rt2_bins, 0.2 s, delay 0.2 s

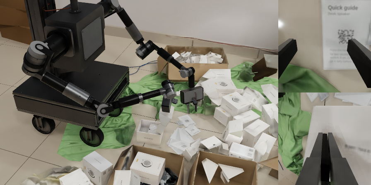R 529 74 255, -4 51 -86, 8 -86 -51, 0. L 641 308 74, 16 -16 -97, -75 -67 -1, 51. Camera 874 -1413 1387, -28 78 -56, 94 34 0

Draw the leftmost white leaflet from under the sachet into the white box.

0 128 128 128 128 128 128 255 126 125 117 127 128 130 99
